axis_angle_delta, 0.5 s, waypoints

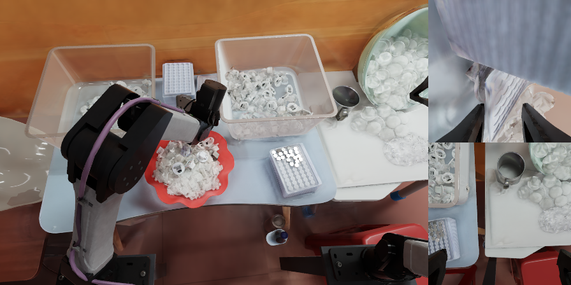R 274 -353 314, 47 0 -88, 2 -100 1, 90. L 479 53 25, 79 -16 -59, 59 -2 80, 30. Camera 23 78 652, 44 -4 -90, -4 -100 2

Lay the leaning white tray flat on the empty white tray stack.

right position: 0.0 0.0 0.0; gripper: 9.0
left position: 0.0 0.0 -0.1; rotation: -0.04 1.00 0.06 0.5; gripper: 2.5
